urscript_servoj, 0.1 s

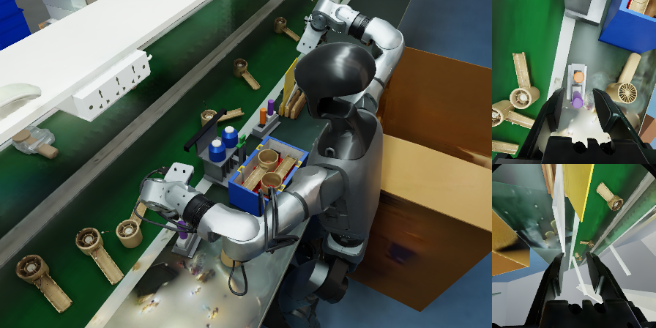R joints -69 -120 47 5 -6 -8 77, 236 -426 268, 31 -53 -79, 95 8 31, 32. L joints -86 92 -70 8 -35 21 -80, 277 237 132, 8 -42 -91, -98 -21 1, 43. Camera -78 568 801, 33 -59 -74, -87 -48 0
servoj([-1.1989, -2.0935, 0.8245, 0.0862, -0.1000, -0.1348, 1.3469]) # right
rq_move(155) # right
servoj([-1.4976, 1.6079, -1.2134, 0.1336, -0.6186, 0.3620, -1.3903]) # left
rq_move(121) # left

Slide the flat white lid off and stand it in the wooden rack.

servoj([-1.1814, -2.1175, 0.8668, 0.0612, -0.1041, -0.1214, 1.3221]) # right
rq_move(120) # left
